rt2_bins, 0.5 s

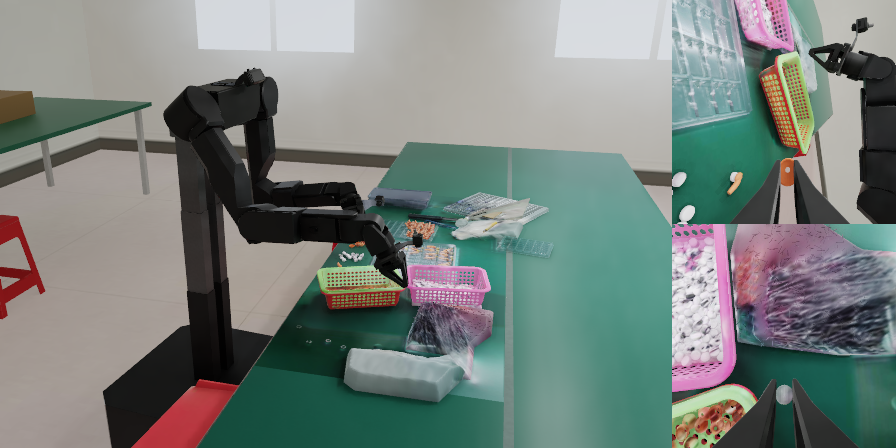R 637 -246 100, 52 6 -86, 13 -99 1, 12. L 413 57 125, 48 -82 -32, -10 -41 91, 10. Camera 989 -1731 815, -32 88 -34, 94 34 0

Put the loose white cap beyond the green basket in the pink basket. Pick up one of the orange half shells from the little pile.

0 146 175 128 128 131 137 235 132 115 133 101 141 146 242
